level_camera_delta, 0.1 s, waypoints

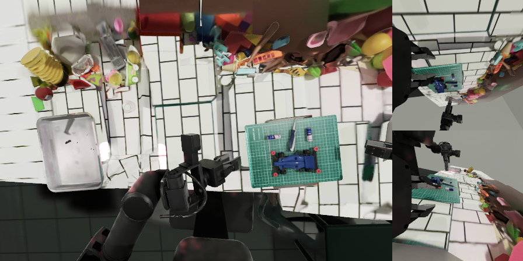R 475 576 -70, -81 56 17, 59 78 21, 42. L 66 574 -115, 70 67 23, 70 -72 -3, 40. Camera 684, -8 100 -4, 100 8 0

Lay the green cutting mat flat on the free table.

R500512499484492497501 L508515496492503491501
